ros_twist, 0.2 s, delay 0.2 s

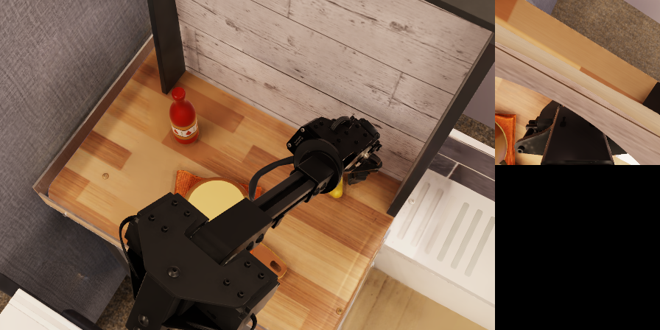R 402 -34 21, 15 9 -98, 52 -85 0, 38. Camera 91 -105 773, 32 20 -92, 53 -85 0

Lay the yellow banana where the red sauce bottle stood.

twist: {linear: {x: -0.129, y: 0.044, z: 0.145}, angular: {x: 0.03, y: 0.10, z: 0.04}}
gripper: {position: 0.038}
